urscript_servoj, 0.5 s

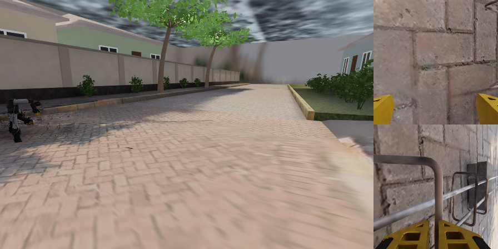R joints 75 102 74 -42 51 -7, 222 21 144, 81 0 -59, 56 -31 77, 4. L joints 3 93 90 -74 27 20, 335 254 218, 23 -44 -87, -39 -86 34, 71. Camera -216 -3563 759, 69 69 -22, 71 -71 0
servoj([1.3066, 1.7804, 1.2886, -0.7367, 0.8940, -0.1143]) # right
rq_move(244) # right
servoj([0.0572, 1.6210, 1.5733, -1.2909, 0.4750, 0.3521]) # left
rq_move(61) # left

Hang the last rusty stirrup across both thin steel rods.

servoj([1.1989, 1.6818, 1.1591, -0.5578, 0.6911, -0.2522]) # right
rq_move(255) # right
rq_move(60) # left
